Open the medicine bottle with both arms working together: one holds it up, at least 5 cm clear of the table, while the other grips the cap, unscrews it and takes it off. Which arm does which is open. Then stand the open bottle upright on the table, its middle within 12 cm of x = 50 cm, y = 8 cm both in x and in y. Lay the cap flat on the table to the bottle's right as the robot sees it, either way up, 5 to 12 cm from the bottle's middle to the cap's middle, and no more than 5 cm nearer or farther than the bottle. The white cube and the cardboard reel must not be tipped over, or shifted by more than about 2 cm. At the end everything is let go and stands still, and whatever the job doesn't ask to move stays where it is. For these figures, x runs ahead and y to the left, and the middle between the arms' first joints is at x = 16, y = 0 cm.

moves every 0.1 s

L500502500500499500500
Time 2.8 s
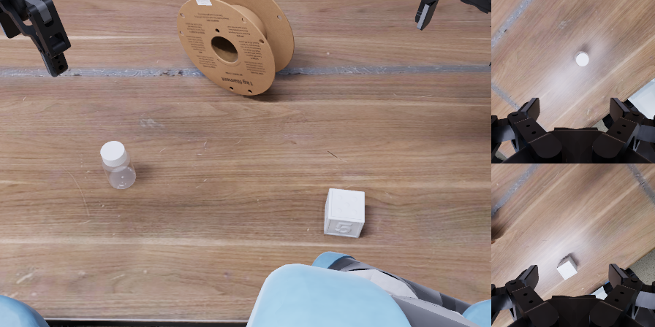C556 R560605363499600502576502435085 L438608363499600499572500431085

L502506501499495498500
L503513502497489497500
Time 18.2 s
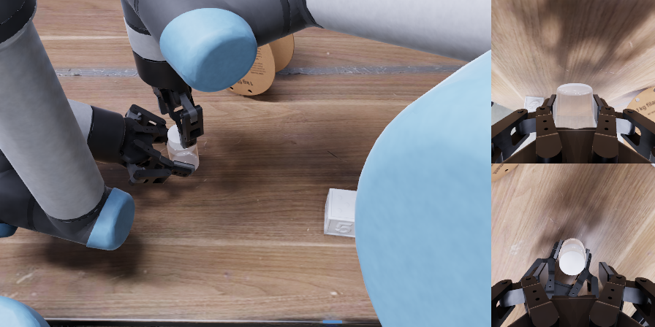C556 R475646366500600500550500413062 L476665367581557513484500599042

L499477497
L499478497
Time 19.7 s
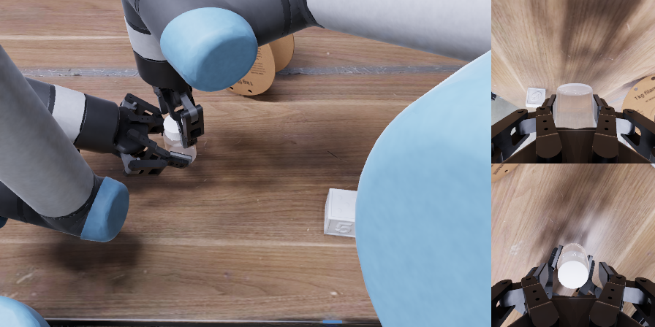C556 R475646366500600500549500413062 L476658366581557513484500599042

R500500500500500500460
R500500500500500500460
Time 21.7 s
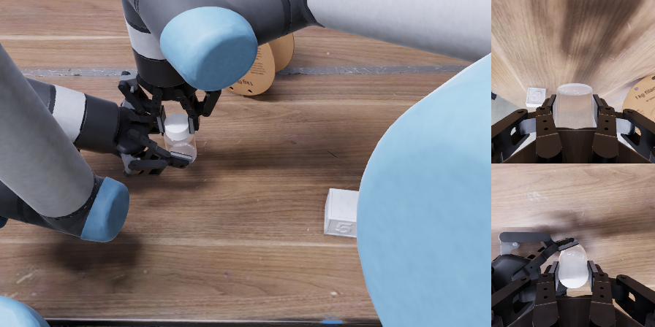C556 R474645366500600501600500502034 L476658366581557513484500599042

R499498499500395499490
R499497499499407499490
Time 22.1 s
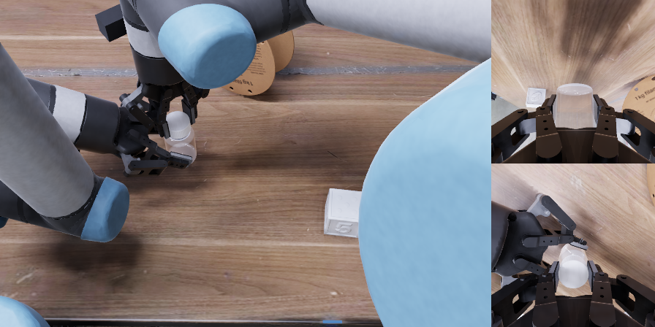C556 R474644366500600501575500566034 L476659366581557513484500599041

R500488499499443500490
R500486499500455500490
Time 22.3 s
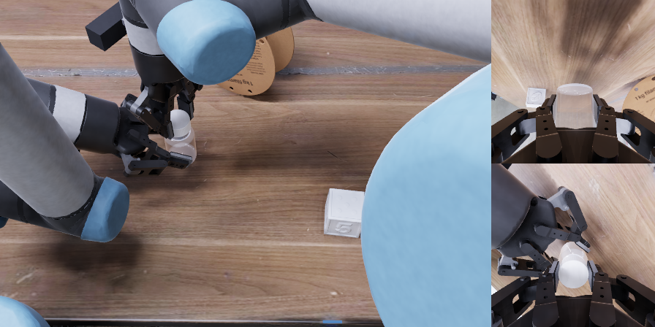C556 R474643366500600500556500583034 L476659366581557513484500599041

R500485500500464500490
R500488500500476500490
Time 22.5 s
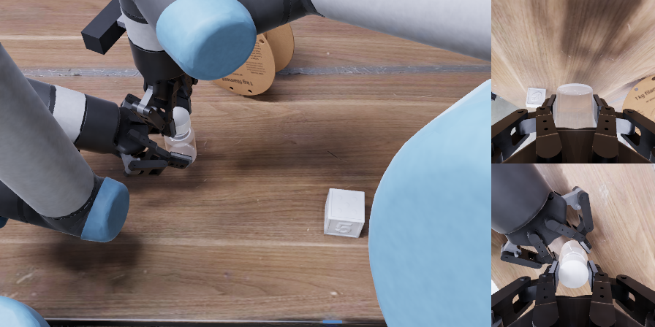C556 R474641366500600500542500591034 L476659366581557513484500599041

R500491500500485500490
R500494501500492500490
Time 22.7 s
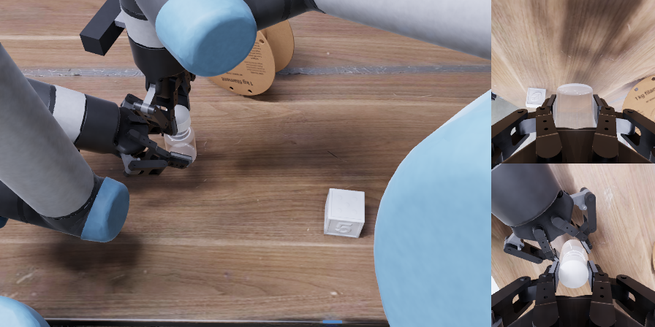C556 R474640366500600500535500594034 L476659366581557513484500599041

R499496501500496500490
R499498501
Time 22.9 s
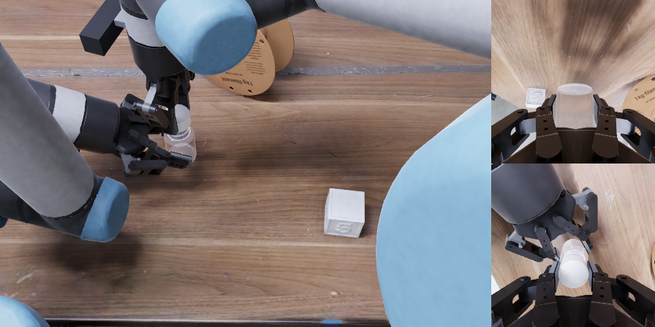C556 R474640366500600500533500594034 L476659366581557513484500599041

R499498502
R499499502
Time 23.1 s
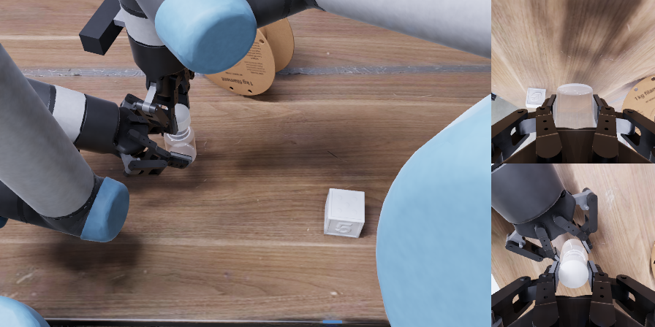C556 R474640366500600500532500595034 L476659366581557513484500599041

hold
hold
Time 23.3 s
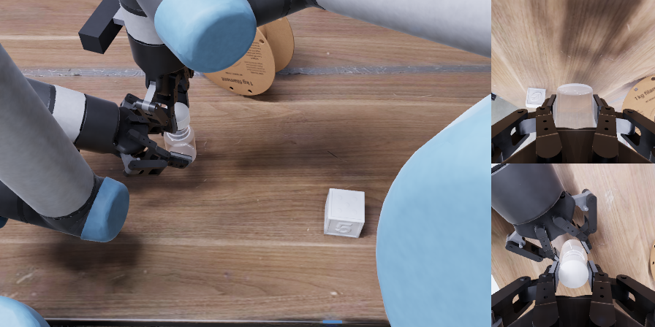C556 R474639366500600500532500595034 L476659366581557513484500599041

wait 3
R506503499 L500502500
R512505499 L500504499
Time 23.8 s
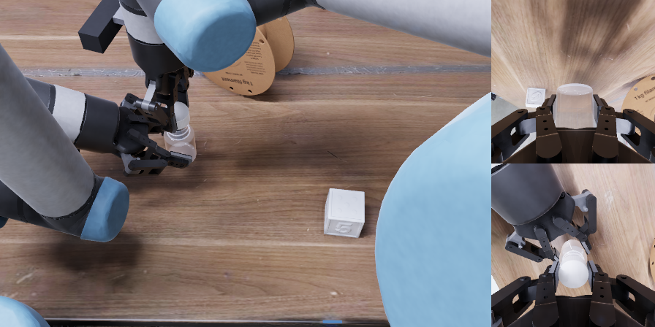C556 R474640366500600500532500595034 L476659366581557513484500599041

R517507499 L500505499
R521507499500499500490 L500507499
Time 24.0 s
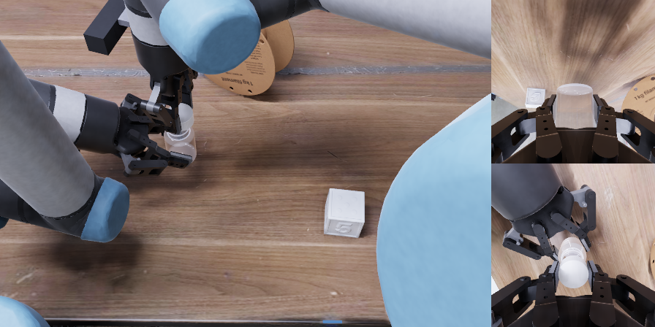C556 R476640366500600500532500595034 L476659366581557513484500599041

R523508499 L500508499
R524508499 L500508499
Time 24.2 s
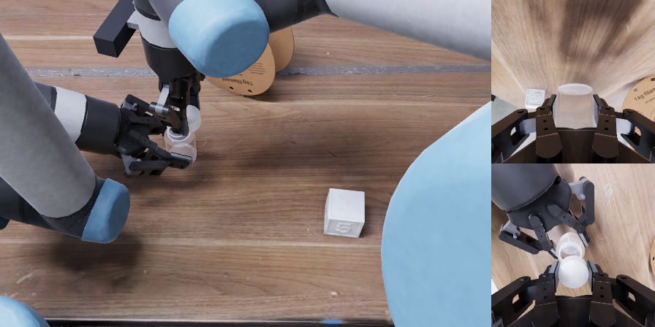C556 R479641366500600500532500595034 L476660366581557514484500599041

R524507499 L500508499
R522511499500499500490 L500508499
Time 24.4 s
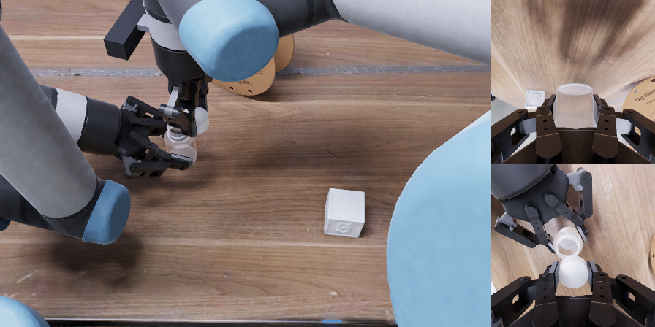C556 R481642366500600500531500595034 L476660366581557514484500599041

R519514499 L500508499
R517517499500498500490 L500509499
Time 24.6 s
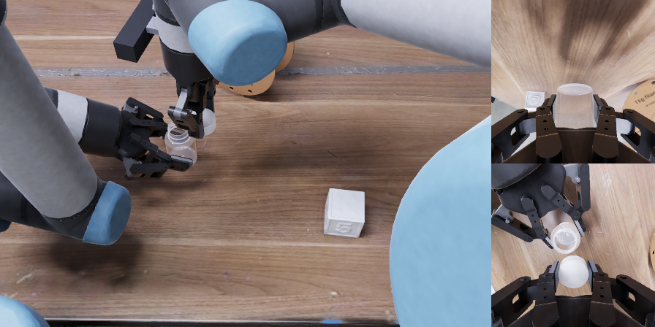C556 R484643367500600500531500595034 L476661366581557513484500599041

R516520498 L500508498
R515522498 L500508498
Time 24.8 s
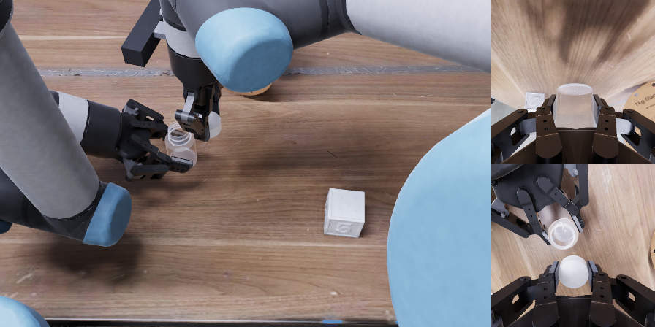C556 R485646367500600500530500595034 L476662366581557513483500599041

R515523497 L500507498
R513522498 L500507498
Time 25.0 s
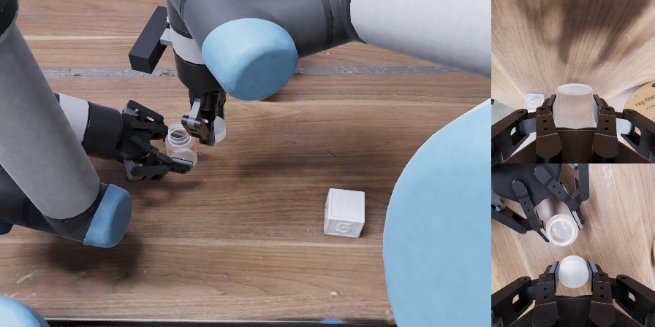C556 R487648366500600500530500595034 L476663366581557514483500599041

R511523498499499500490 L500507498
R510523498 L500508498
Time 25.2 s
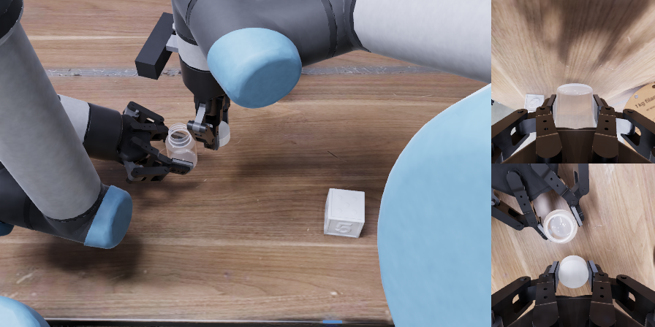C556 R488650366500600500529500596034 L476664366581557514483500599041

R508525498 L500508498
R507525498500499500490 L500508498
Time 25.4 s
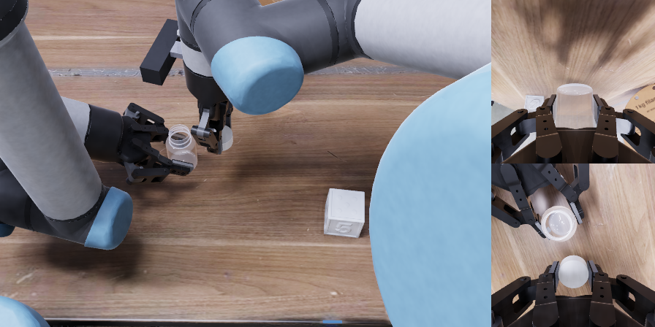C556 R489653366500600500529500596034 L476664366581557514483500599041

R506526498 L500508498
R506526498500498500490 L500508498
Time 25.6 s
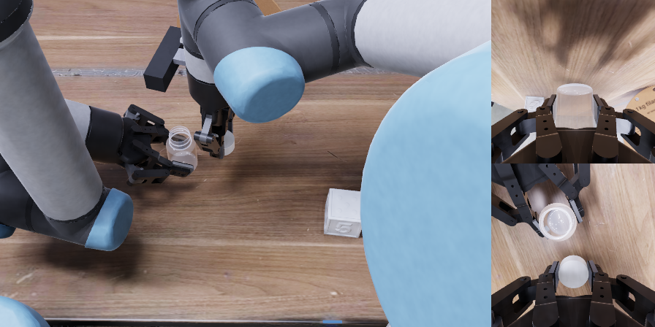C556 R490656366500600500529500596034 L476665366581557514483500599041

R506526498 L500508498
R506526498 L500508498
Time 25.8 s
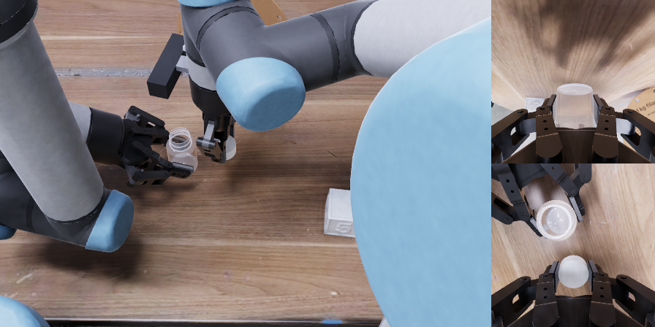C556 R490659366500600500528500596034 L476666366581557514483500599041

R505526499 L500508498
R505525499 L500508499
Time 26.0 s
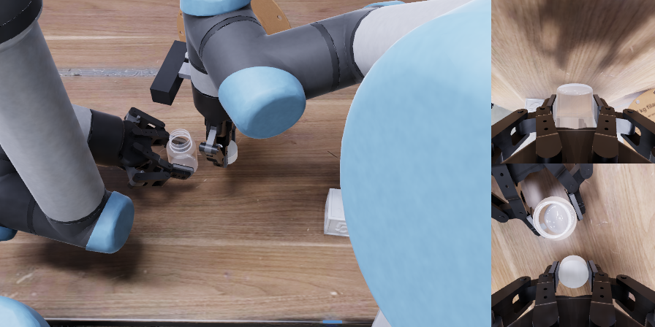C556 R491662366500600500527500596034 L476667366581557514483500599041

R504524499 L501507499
R504522498 L501507499
